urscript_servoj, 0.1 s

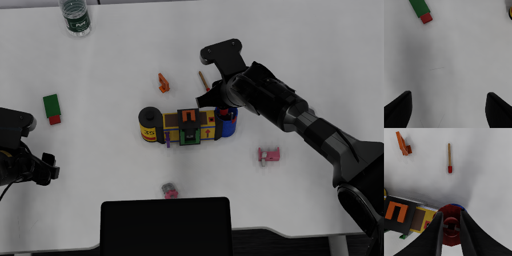R joints 37 102 -77 -15 45 26, 375 -77 157, 48 15 -87, 29 -96 0, 15. L joints 6 59 -39 -14 50 28, 237 288 174, 45 -13 -88, -27 -96 0, 66. Camera -193 17 1144, 45 -2 -89, -5 -100 0
servoj([0.6475, 1.7829, -1.3402, -0.2546, 0.7841, 0.4591]) # right
rq_move(216) # right
servoj([0.1085, 1.0270, -0.6828, -0.2475, 0.8672, 0.4885]) # left
rq_move(86) # left

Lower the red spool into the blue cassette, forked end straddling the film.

servoj([0.6480, 1.7909, -1.3200, -0.2635, 0.7587, 0.4726]) # right
rq_move(255) # right
rq_move(85) # left
